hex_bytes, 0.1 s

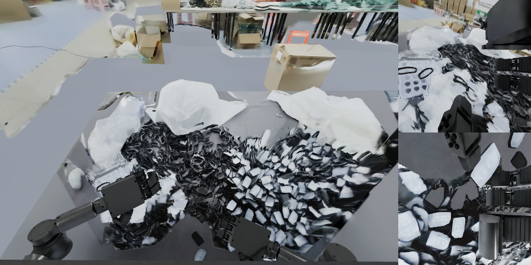R 134 771 217, -1 99 16, 52 14 -84, 26, tips -59 -71 133, -67 -110 132, -36 -111 118, -6 -90 63. L -220 649 358, -21 83 52, 63 -29 72, 58, tips -58 78 132, -68 142 127, -45 167 130, -11 105 32. Base. Camera 831, 0 70 71, 100 0 0

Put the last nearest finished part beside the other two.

6DE7138078317B27C0CCF800800800800800800800800800800800800800800800800800800897800800800800800800800800800800800800800800800
